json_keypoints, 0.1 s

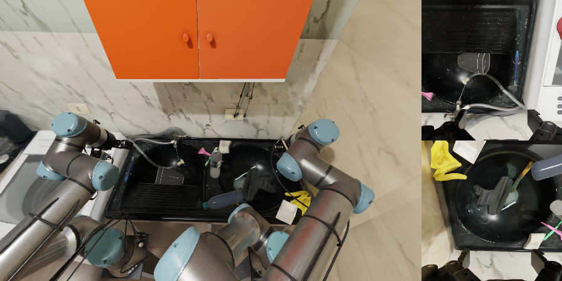R 371 -369 357, 46 0 -89, -2 100 -1, 87. L 374 364 350, 45 0 -89, 0 100 0, 88. Camera -120 -48 971, 67 0 -75, 2 -100 2
{"right": {"points": [315.7, -368.1, 463.9, 371.8, -422.2, 358.1, 370.0, -315.0, 356.7]}, "left": {"points": [319.7, 363.5, 457.6, 374.0, 417.4, 350.5, 373.5, 309.8, 350.3]}}

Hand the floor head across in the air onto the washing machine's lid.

{"right": {"points": [320.9, -369.4, 452.5, 374.9, -413.5, 345.7, 371.9, -327.0, 343.6]}}
